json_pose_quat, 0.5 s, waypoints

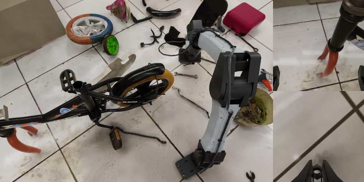R 420 -423 32, 16 -12 -98, -53 -85 2, 13. L 276 389 304, 84 0 -54, 0 -100 0, 98. Camera 112 17 702, 37 -19 -91, -45 -89 0
{"right": {"position": [0.420, -0.423, 0.032], "rotation": [0.036, 0.957, -0.272, 0.092], "gripper": 0.013}, "left": {"position": [0.276, 0.389, 0.304], "rotation": [0.001, 0.879, 0.002, 0.477], "gripper": 0.098}}

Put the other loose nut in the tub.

{"right": {"position": [0.288, -0.479, 0.113], "rotation": [0.078, 0.959, -0.260, 0.082], "gripper": 0.006}}
